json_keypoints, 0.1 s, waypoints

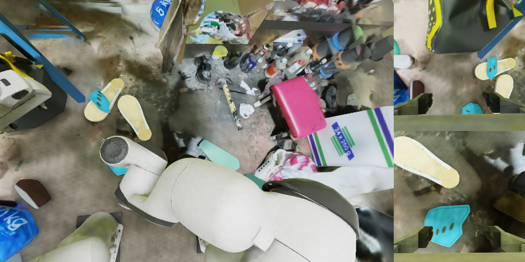R 296 107 117, 3 -2 -100, -52 -86 0, 78. L 412 396 269, 0 0 -100, 69 -72 0, 78. Camera 235 -3 851, 22 -21 -95, -4 -98 21
{"right": {"points": [293.2, 109.1, 237.3, 321.9, 149.1, 117.3, 271.1, 65.3, 117.3]}, "left": {"points": [412.1, 396.7, 388.8, 446.0, 361.1, 268.9, 378.1, 431.8, 268.8]}}

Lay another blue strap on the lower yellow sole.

{"right": {"points": [299.4, 173.1, 193.3, 329.0, 212.2, 73.4, 270.0, 134.0, 73.3]}, "left": {"points": [378.8, 399.5, 403.9, 411.9, 363.7, 283.8, 345.4, 435.7, 284.0]}}
